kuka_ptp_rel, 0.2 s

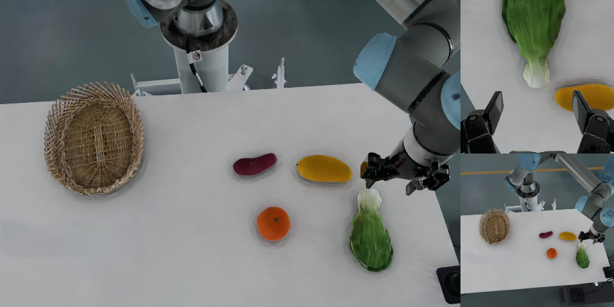R joints 157 -126 -69 -75 90 56, 407 616 153, 0 0 -100, 20 -98 0, 74. Camera 802 439 864, -43 -18 -89, -39 92 0

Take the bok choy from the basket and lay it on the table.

END
